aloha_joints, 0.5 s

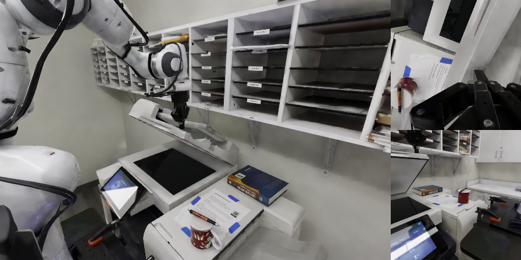R joints 39 9 -27 -111 1 120 86, 581 137 341, 2 -3 -100, 97 26 1, 0. Camera 11 -460 616, 70 63 -34, 67 -74 -1
[0.689, 0.155, -0.464, -1.935, 0.017, 2.101, 1.509, 0.00]

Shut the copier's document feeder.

[0.715, 0.116, -0.435, -2.218, 0.044, 2.332, 1.512, 0.00]
